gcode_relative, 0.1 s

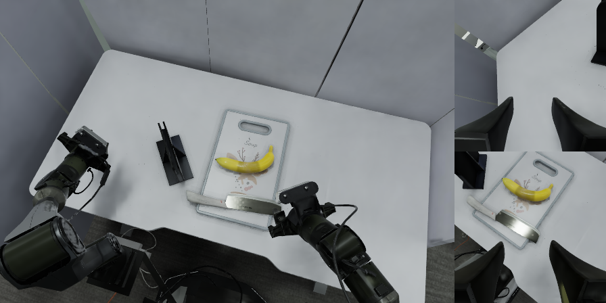R 222 -98 218, 42 34 -84, 62 -78 -1, 54. L 276 449 137, 78 18 -60, -22 -82 -53, 48. Camera 23 -11 945, 37 11 -92, 29 -96 0

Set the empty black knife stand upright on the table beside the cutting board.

T1 G91 G1 X-2.1 Y-23.3 Z2.8 A1.2 B-1.9 C-2.9 S54.5
T2 G91 G1 X0.0 Y0.0 Z0.0 A0.0 B0.0 C0.0 S49.5
